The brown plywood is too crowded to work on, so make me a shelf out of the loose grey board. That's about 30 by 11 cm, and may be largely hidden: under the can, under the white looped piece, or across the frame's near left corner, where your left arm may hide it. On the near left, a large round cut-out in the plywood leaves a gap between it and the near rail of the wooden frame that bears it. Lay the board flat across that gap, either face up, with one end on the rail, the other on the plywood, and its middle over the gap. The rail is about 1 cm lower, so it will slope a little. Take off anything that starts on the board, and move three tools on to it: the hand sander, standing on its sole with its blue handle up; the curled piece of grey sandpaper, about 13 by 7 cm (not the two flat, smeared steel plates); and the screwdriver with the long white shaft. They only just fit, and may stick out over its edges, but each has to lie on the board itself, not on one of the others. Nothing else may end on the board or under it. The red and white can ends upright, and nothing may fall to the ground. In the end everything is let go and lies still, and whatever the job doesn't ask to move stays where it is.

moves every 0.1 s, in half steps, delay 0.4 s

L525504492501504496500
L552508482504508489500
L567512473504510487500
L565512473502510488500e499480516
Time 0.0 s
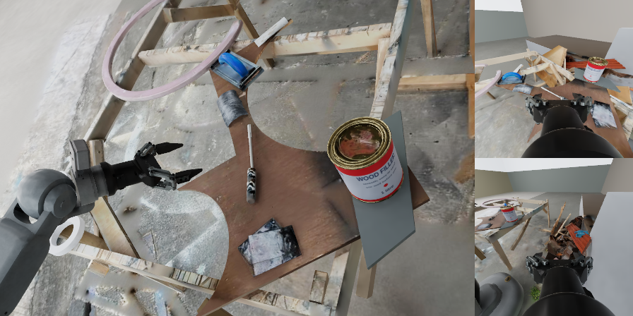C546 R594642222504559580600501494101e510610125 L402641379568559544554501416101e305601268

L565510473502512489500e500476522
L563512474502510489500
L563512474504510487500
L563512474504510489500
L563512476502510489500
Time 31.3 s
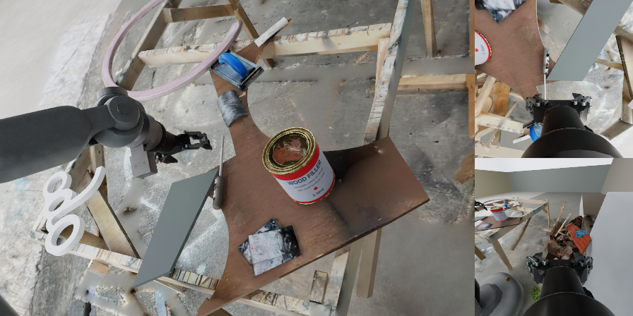C546 R594642222504559580600501494101e510610125 L389662400495592538400498493100e351536314

L531492568506488501500
L531492566506488501495
L533490568506490501495e544524533
L530492562506490501495e539526530
L527492552506490499500
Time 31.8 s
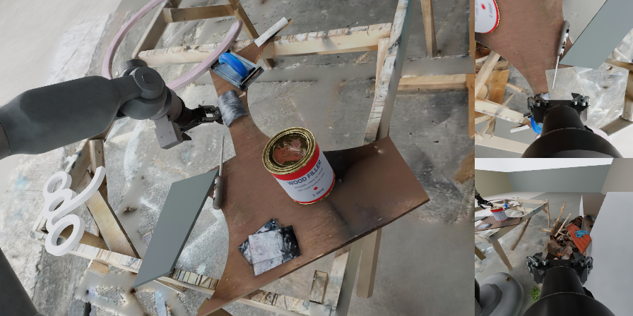C546 R594642222504559580600501494101e510610125 L397662415491591541402498482094e363539324

L521492543504492499500
L512494526
L511494520
L511496520502498500500
L511496520502496500500
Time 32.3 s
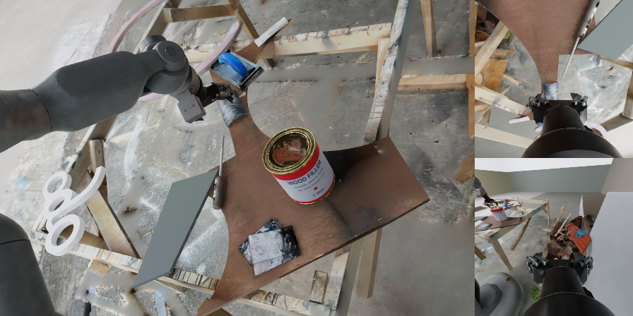C546 R594642222504559580600501494101e510610125 L404661429487589543404499473089e373545331

L509496517
L510496515502498500500
L510498515
L510498515502498502500
L508496513
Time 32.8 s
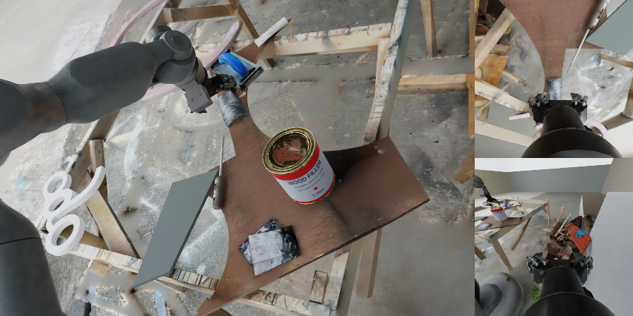C546 R594642222504559580600501494101e510610125 L406661434486589544405499470089e378547334

L507496507
L503498504
hold
hold
L504498499
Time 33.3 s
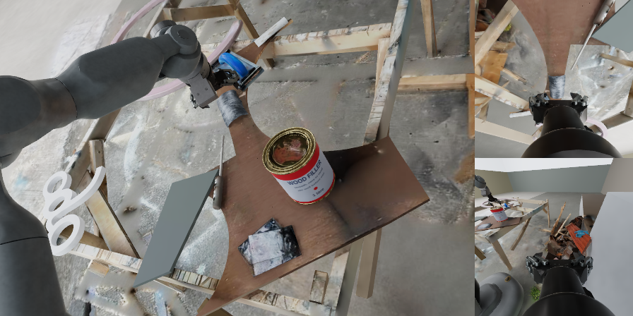C546 R594642222504559580600501494101e510610125 L408660437484588545405499469089e381549335

L504498499
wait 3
L496526513500496498500
L490552526
L486554525500496500500
L490538524
L496532525
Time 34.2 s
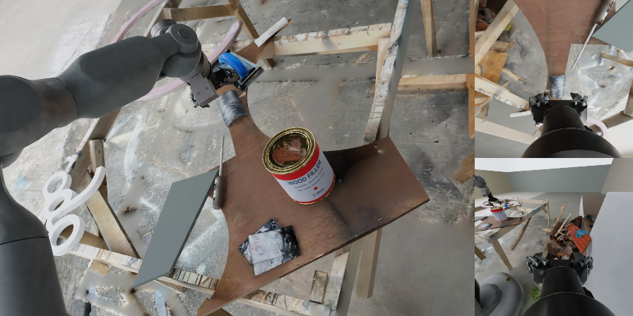C546 R594642222504559580600501494101e510610125 L408661438485588545405500468089e382550336

L493528517
L494518511
L499504508502500500460
L501500504502500500460
L500500502500500500460
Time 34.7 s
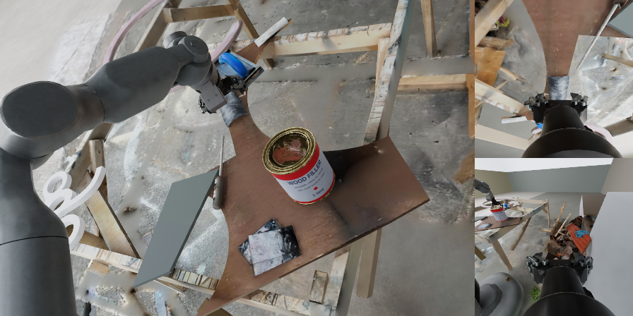C546 R594642222504559580600501494101e510610125 L405673443484588544406500466089e385559340

L500500500500500500460
L500502500500500500460
L500502498500500500460
L500502498500500500460
L503488491
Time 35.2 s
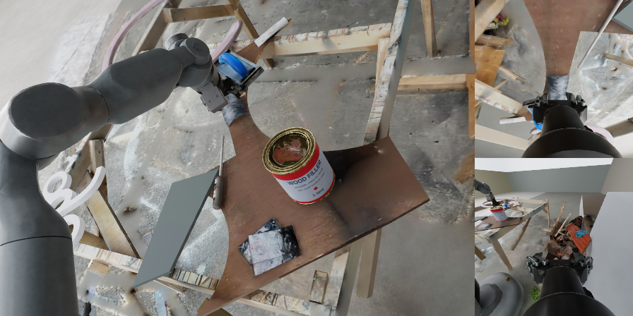C546 R594642222504559580600501494101e510610125 L405674445484588545406500466057e385560340

L506472485
L508442472
L508424460
L506452473
L500492488
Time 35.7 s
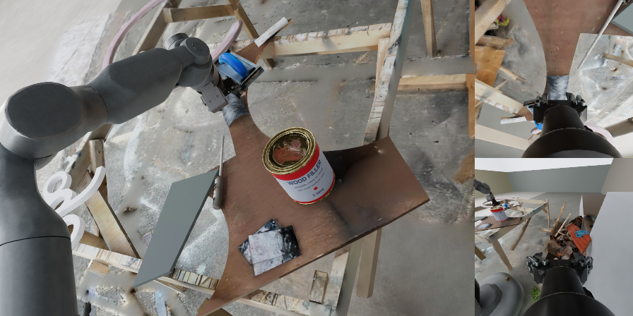C546 R594642222504559580600501494101e510610125 L406672444484588545406500466057e385559340

L491508495
L494502501
L496500501
hold
hold
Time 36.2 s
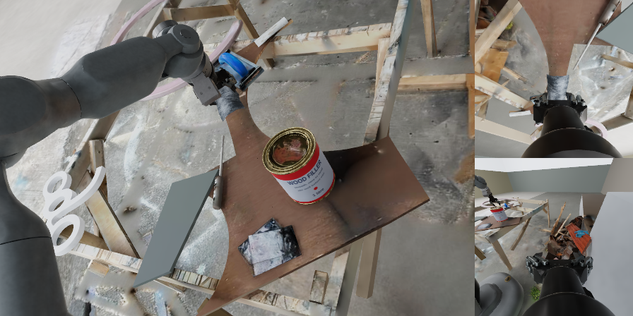C546 R594642222504559580600501494101e510610125 L408661438484588545406500466057e382550336

hold
hold
L484498476500486500490
L470498454500472500490
L468502440498468500490
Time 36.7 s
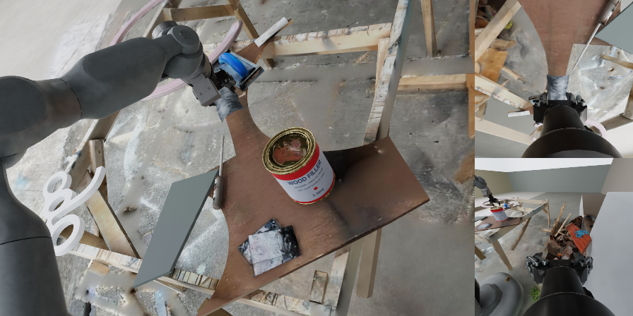C546 R594642222504559580600501494101e510610125 L408662438484588545406500466057e381550336

L467504436498468500490
L466502439500468500490
L466502439500468500490
L466502439498468498490
L466500441498470498490
L466500443500468500490
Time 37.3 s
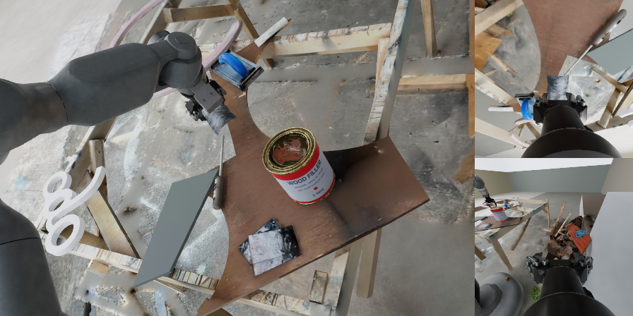C546 R594642222504559580600501494101e510610125 L399661427473588539418501442057e378546333

L468502438500468500490
L466502439500468500490e472496488
L464500441498468500490
L470500440498468498490
L469498444500468498490
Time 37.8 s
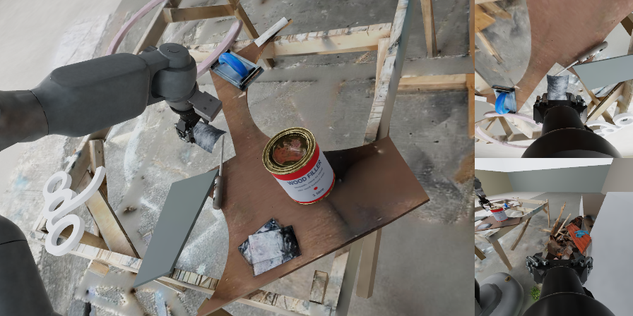C546 R594642222504559580600501494101e510610125 L390660412463588529440501420057e373543330

L464502441500468500490
L464500441500468500490e493480483
L468500442500470498490e499476482
L465498447500470502490
L478500467500482502490
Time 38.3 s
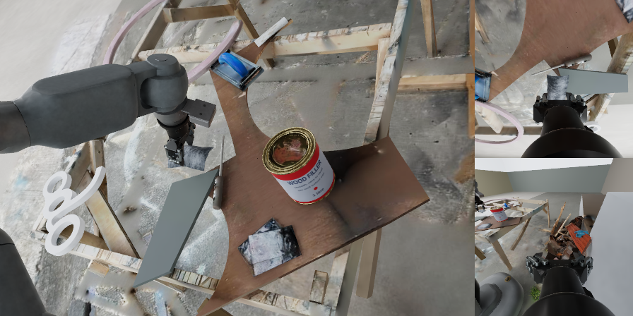C546 R594642222504559580600501494101e510610125 L380660397456588516468501405057e366541327

L486512478500490500490
L486520476500486500490e544476497
L485514482500490502490e546478499
L491516495
L498524498
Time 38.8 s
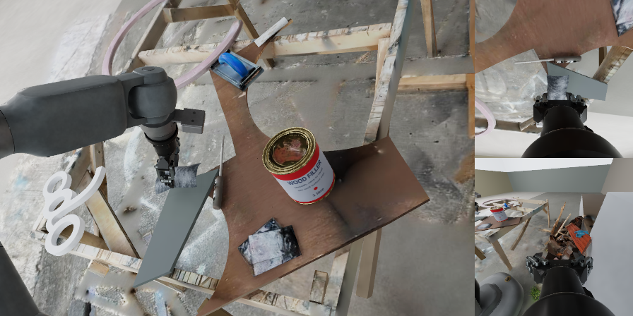C546 R594642222504559580600501494101e510610125 L373661384454589505491501400057e366537323

L499526496e532500509
L504520497e543494505
L496512501
L496514499498498500490
L500514500e539498504
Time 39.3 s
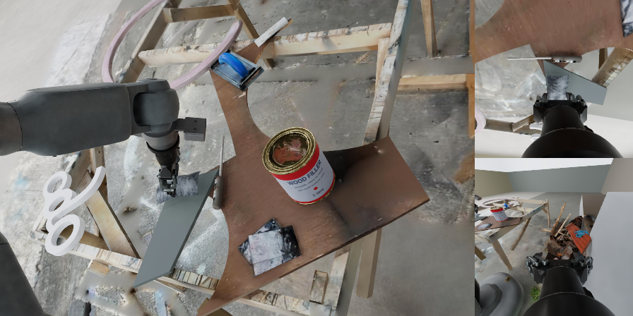C546 R594642222504559580600501494101e510610125 L370666381453588503497502400057e372535324

L502514502e551494504
L497508505
L496506503502502502520
L500502502502502500520e514498500
L502500498500500500517e514496500
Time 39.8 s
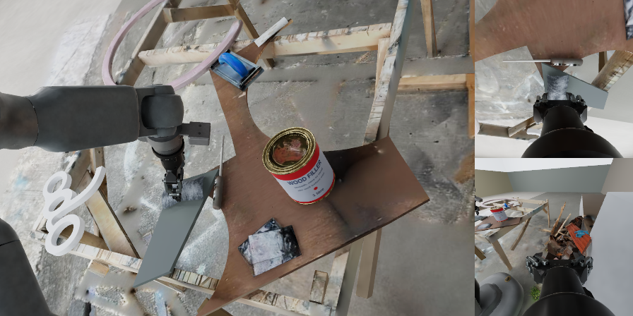C546 R594642222504559580600501494101e510610125 L371670381454589501498501400057e380535325

L498498502500500502506
hold
hold
hold
hold
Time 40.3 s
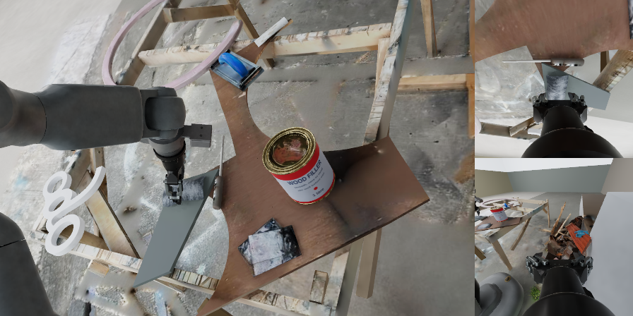C546 R594642222504559580600501494101e510610125 L370671381454588502498502400074e385534325

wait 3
L502464502
L503428504
L505424521504506501500e542456461
L508444527503508504500e558470472
L513460541505512507500
L517472554507514507500
L524484559508516509500
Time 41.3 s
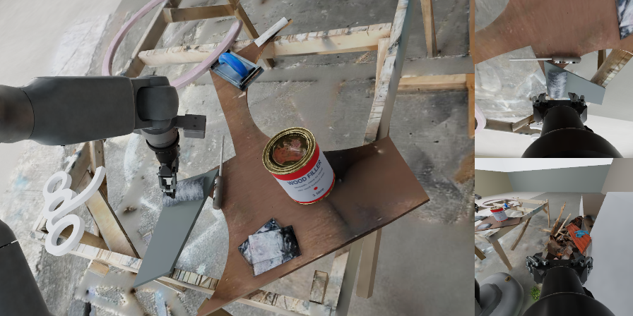C546 R594642222504559580600501494101e510610125 L371662382453588503497502400075e386530322

L528490562508518509500e544516511
L531492566507518507500
L527488567508518509500
L529488566508518509500
L533490566507518507500
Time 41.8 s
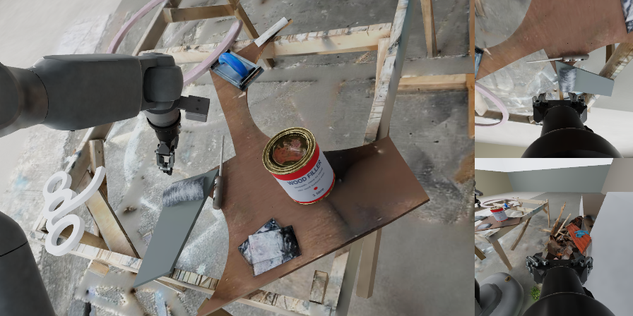C546 R594642222504559580600501494101e510610125 L376654394449585513484506401075e398528320

L529490566507518507500e511522517
L529490566508520509500e505522517
L530496562507518507500
L530498562507518507500
L531494566508518509500
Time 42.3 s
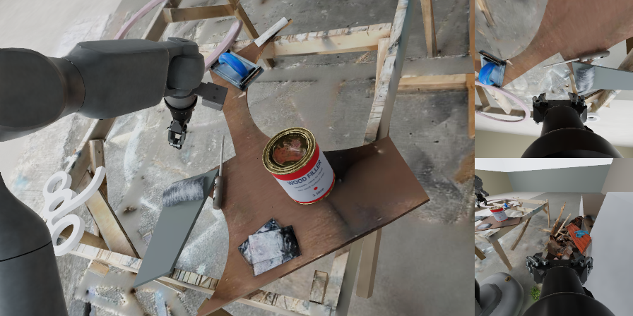C546 R594642222504559580600501494101e510610125 L383652410446579527467509406075e407533323

L531494566508518509500e505528519
L531496566507518507500e495530521
L528498562507516505500
L529498564507518507500
L529498566508518509500
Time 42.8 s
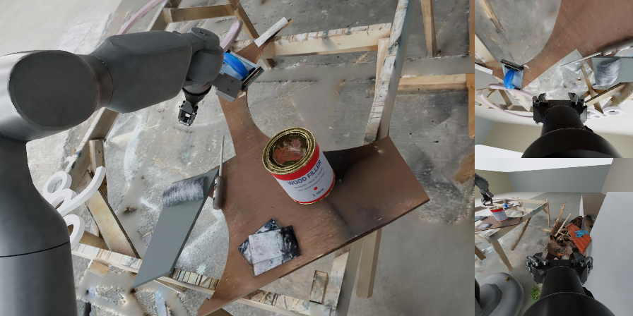C546 R594642222504559580600501494101e510610125 L391651427445573541451511414075e411540327

L529498566509518509500e499536520
L527498567509518509500e493536521
L528502562507518505495
L529502564507518507495
L527500565508518509494
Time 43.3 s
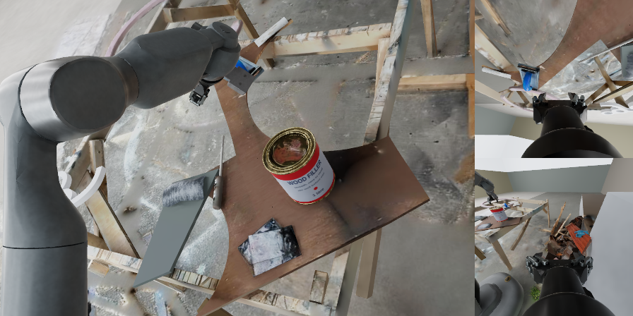C546 R594642222504559580600501494101e510610125 L398651443448566554436512424075e414549332

L529500566508518509500
L524496561507516507500e497546517
L521494553507514507500e490538516
L515500540505510503500
L510502523
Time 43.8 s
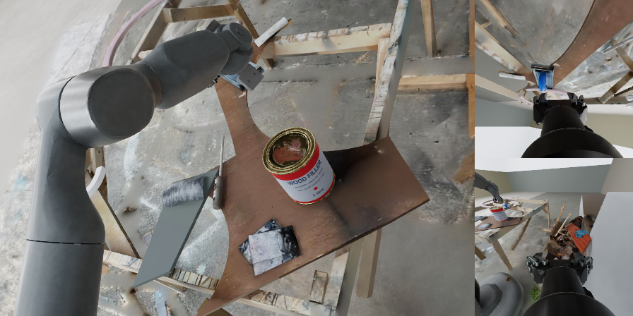C546 R594642222504559580600501494101e510610125 L406652459454558567423511437070e415559336

L505496519504504501500
L507496521504506501500
L507502519502506502500
L505500517
L503496518502504502500
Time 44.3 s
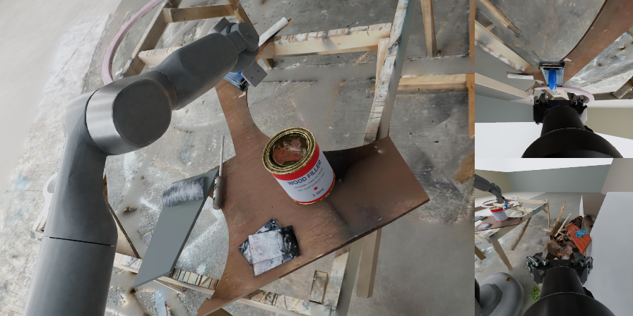C546 R594642222504559580600501494101e510610125 L410652469458553573417510445069e415568339

L505496515e489514506
L502498514503504504500e489516506
L504504512
L501502508
L501498504
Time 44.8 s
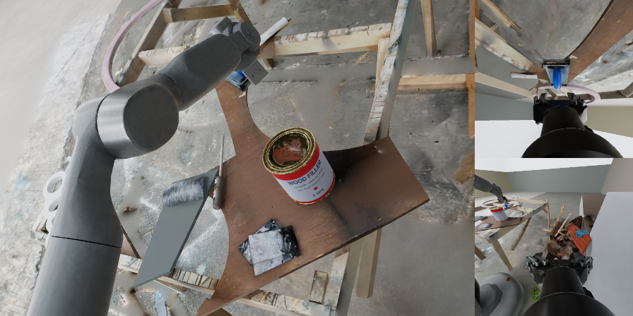C546 R594642222504559580600501494101e510610125 L412652474460551576414509449069e416571340

hold
hold
hold
L491520509
L483540519
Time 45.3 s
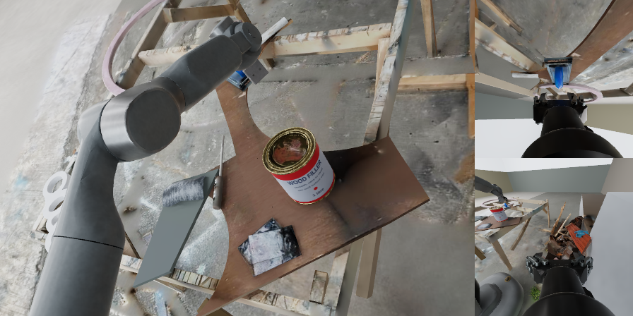C546 R594642222504559580600501494101e510610125 L413652476461550577414509451069e415575341

L477550520
L479540524
L489522520
L492514513
L497502509502500500460
L498500502500500500460
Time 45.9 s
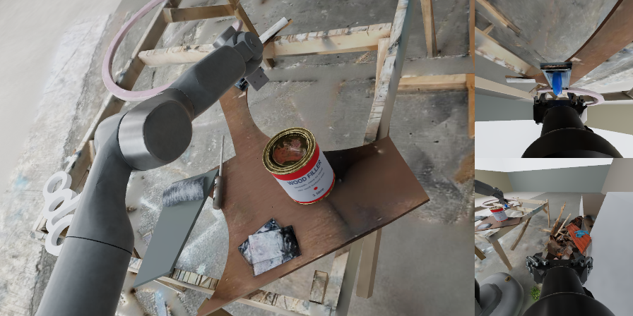C546 R594642222504559580600501494101e510610125 L410661479461551577413508451069e414583342

L498498500500500500460
L498498500500500500460
L498500500500500500470
L498500500500500500471
L498500500500500500471
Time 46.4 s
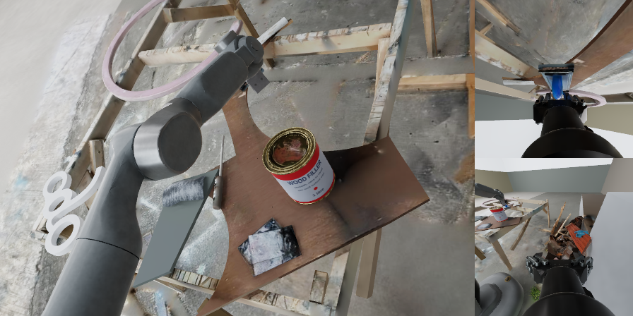C546 R594642222504559580600501494101e510610125 L409663481461550577413508451036e414590343

L498500500500500500471
L500488498
L501478496
L508450487
L515428479
L521420476
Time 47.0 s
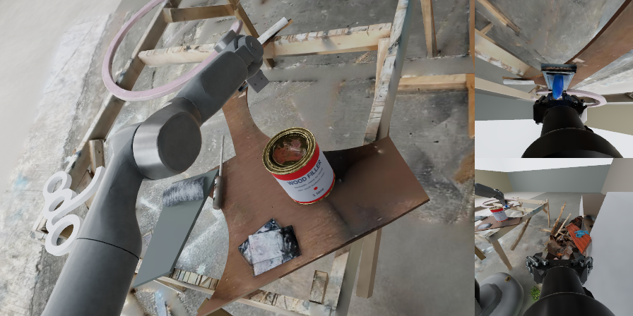C546 R594642222504559580600501494101e510610125 L409663481461550577413508451030e414588342

L522430472e488420488
L511462482e487456494
L507490495
L500504498
hold
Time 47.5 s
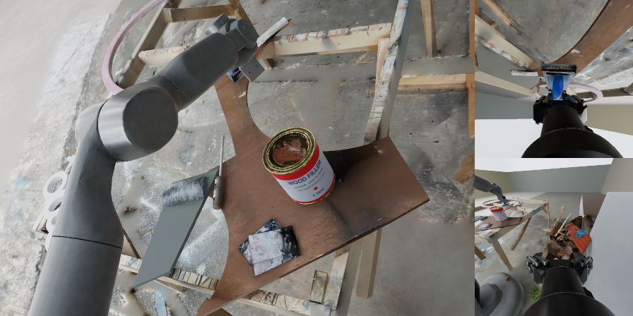C546 R594642222504559580600501494101e510610125 L412649476461550577413508451030e414573341

L500492502
L501490504
L500494502
L500496502
hold
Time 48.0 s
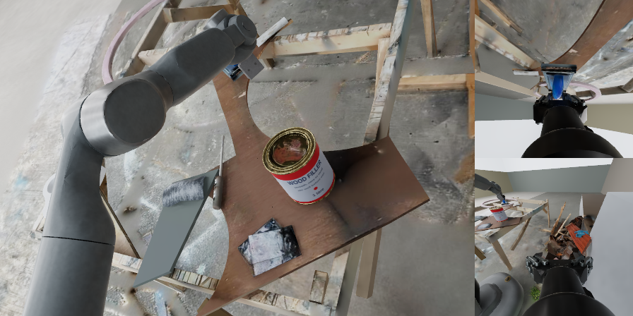C546 R594642222504559580600501494101e510610125 L413647474461551577413508451030e412568340

hold
L490498473500512500490
L477500447500526500490
L464512427498528502490
L463532419494528503490
L469530418492528501490
L466516425496528501490
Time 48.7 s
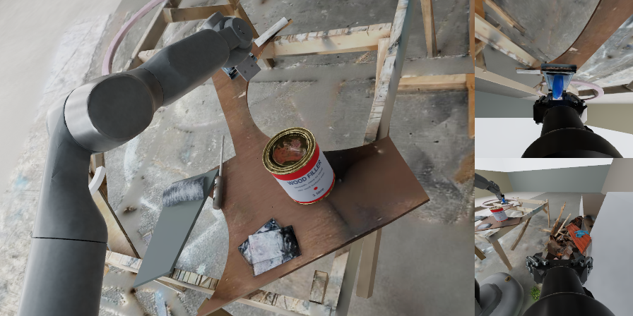C546 R594642222504559580600501494101e510610125 L413643473467549581410510457030e408562339

L468516424498528502490
L465520423496526503490
L468516424496528501490e426468469
L466512426498528500490e424472468
L464514427498526500490
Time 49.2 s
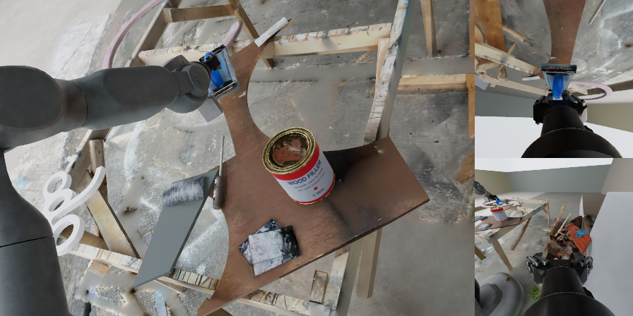C546 R594642222504559580600501494101e510610125 L405644456489548587402509483030e390543332

L468514426496526501490
L468510428498526500490
L467508430498526500490
L464510429498526500490e440490465
L465506431500526500490e437494463
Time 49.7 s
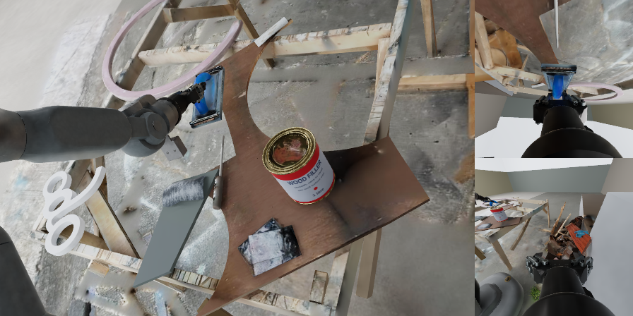C546 R594642222504559580600501494101e510610125 L398645438512548587401508509030e373535324

L467508430498526498490
L467506432498528500490
L463504435500526502490
L463506435500526500490e446504466
L467506434498526500490e439508463
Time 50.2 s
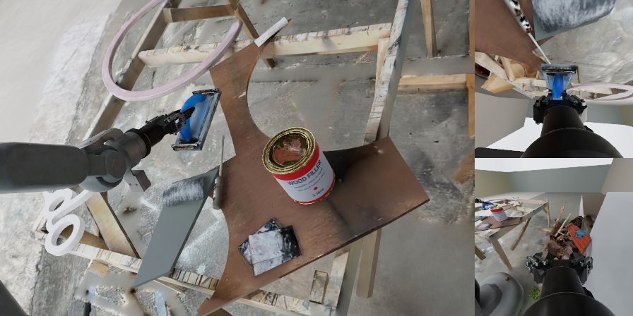C546 R594642222504559580600501494101e510610125 L391646421534548580407508535030e359531315

L464504439500524500490
L466500439500526500490
L464502437500526500490
L464500439500526500490e448516464
L464502439500526502490e443520459
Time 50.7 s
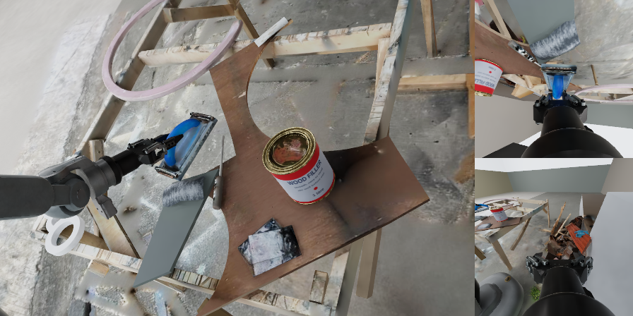C546 R594642222504559580600501494101e510610125 L384646403555549568420508559030e347532307

L464500441502526500490
L466500441500526500490
L466502441500526500490
L466500441500526500490e458522468
L464504439500526502490e454526463
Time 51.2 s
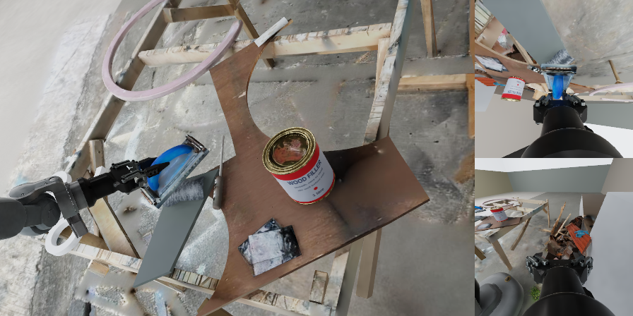C546 R594642222504559580600501494101e510610125 L377646385571549551438507578030e337535299

L466500443502526500490
L468500440500526500490
L466502439500526502490
L466502439500526502490e464528467
L468502440500526500490e457536462
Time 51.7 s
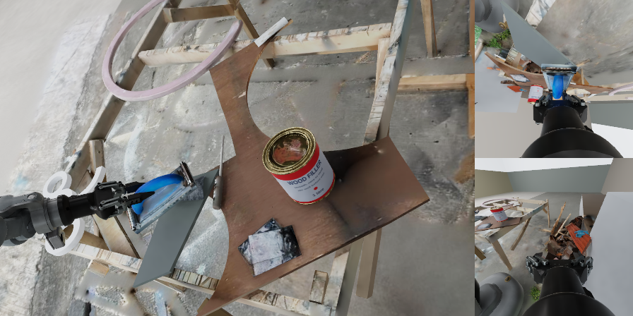C546 R594642222504559580600501494101e510610125 L369646368582549531461507592030e329540293

L474506450500524498490
L477514455500520500490
L480528465500514500490e466544475
L486536474500510500490e466548479
L496524486
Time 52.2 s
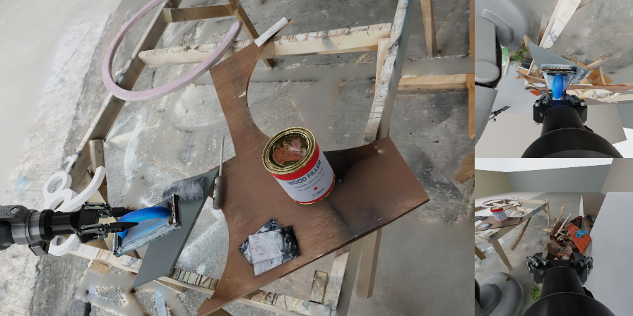C546 R594642222504559580600501494101e510610125 L361647351587549509486507599030e321546287

L499520496
L498524498e485528494
L499528496e482534491
L500520500
L500516500500500498490
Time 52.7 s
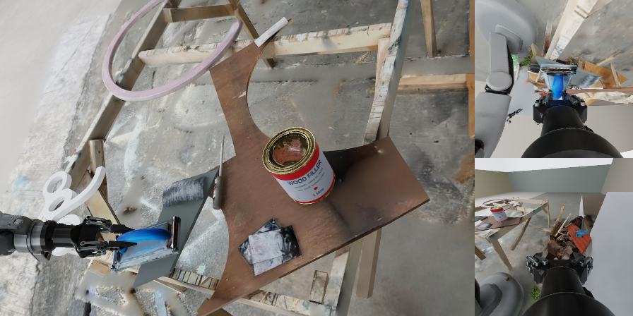C546 R594642222504559580600501494101e510610125 L358653344587549500497506600030e315555283

L500512498
L500512498e485526484
L500512500e482530479
L502514502
L502510500
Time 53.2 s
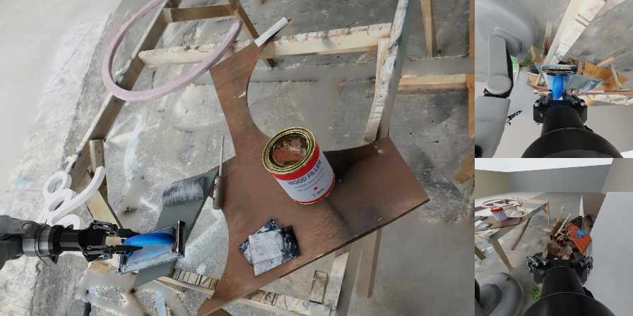C546 R594642222504559580600501494101e510610125 L357659344587549499497506600030e313560283

L502504498498500500526
L500500500500500500526e494510491
L500498500500500500523e494510489
L499500496498500500509
L499500496
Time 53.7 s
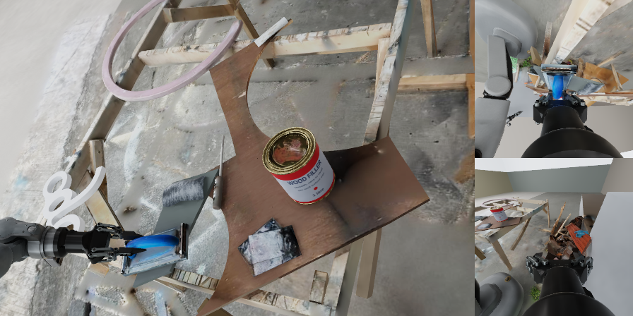C546 R594642222504559580600501494101e510610125 L357662344587549499497506600030e311564281

hold
hold
hold
hold
hold
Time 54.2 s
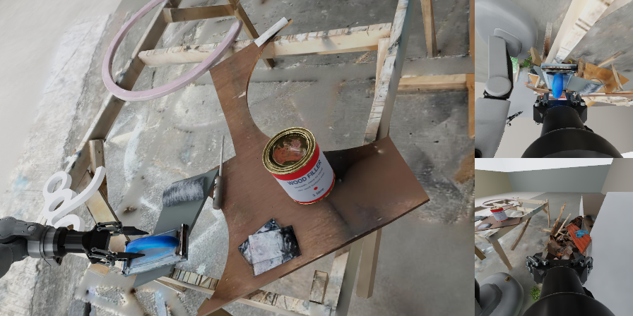C546 R594642222504559580600501494101e510610125 L357662344587549499498506600054e310565280

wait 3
L500464500500498500500
L502428502
L510432513499490504500
L521454517493482507500
L529476516490478512500
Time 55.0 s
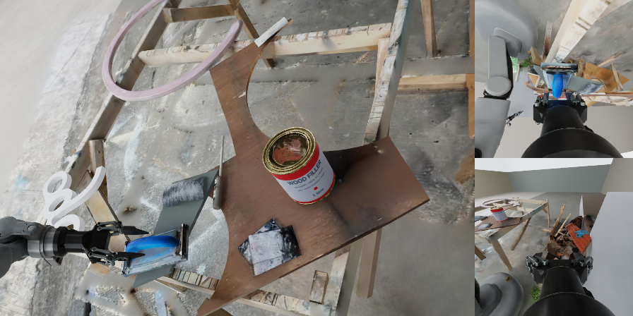C546 R594642222504559580600501494101e510610125 L358661344587549499497507600054e310565279

L531486519490474514500e513460466
L537494516488472514500e516460471
L537498516488472514500
L541498518488472514500
L542498520486470514500
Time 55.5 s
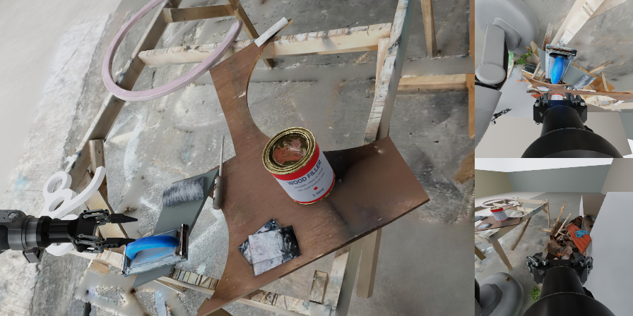C546 R594642222504559580600501494101e510610125 L360649348582556510481512597054e312555270

L542498520486472514500
L540500520488472514500
L542502520488470514500e526462508
L543504517486470514500e527464514
L543506517486472514500
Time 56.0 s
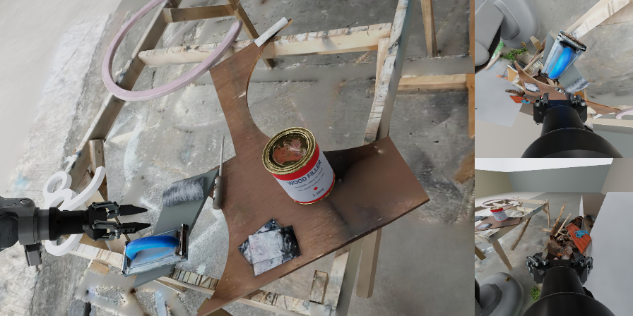C546 R594642222504559580600501494101e510610125 L368649354568569524451518585054e316545264

L542506522488472514500
L542508522488472514495
L546508521486472514495
L546510523486472514492e528480560
L546510523488472514495e540472573
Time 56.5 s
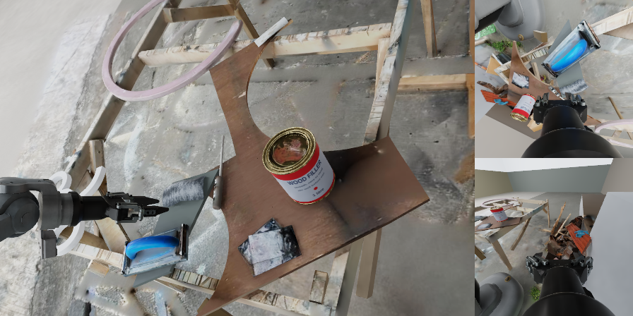C546 R594642222504559580600501494101e510610125 L377651360549581532426519564054e321537266

L540512524488472516493
L543510526486472516495
L541510526488474514492e560478582
L534506525492480511494e568470568
L524506522494482511500
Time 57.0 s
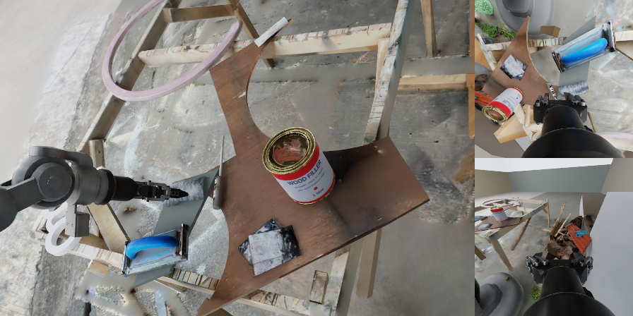C546 R594642222504559580600501494101e510610125 L386654367527591533408513538047e327534279

L515502516497490505500
L514500512499492504495
L512502512497490505495
L516502512497492505500
L512502514497490505500e540488524
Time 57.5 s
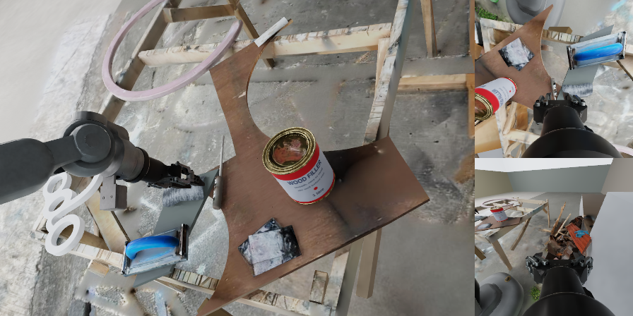C546 R594642222504559580600501494101e510610125 L394657371510596527402506517039e340530296

L514502512497490505500e540488524
L510502515497490505500
L510502511499494504500
L506498509
L505498503
